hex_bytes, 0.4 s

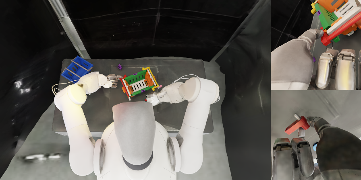R 117 1158 292, -1 97 22, 100 1 1, 16, tips -45 -81 196, -43 -105 196, -25 -77 96, -5 -80 91, 13 -87 82. L -103 1119 473, 97 17 15, -16 98 -7, 15, tips -42 83 193, -42 107 193, -25 77 98, -4 79 93, 14 85 83. Camera 1210, 0 95 32, 100 0 0

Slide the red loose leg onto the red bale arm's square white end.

80256E6D99E47E54CBFFF800800800800800800800800800800800800800800800800800800800800800FFF800800800800800800800800800800800800800800800
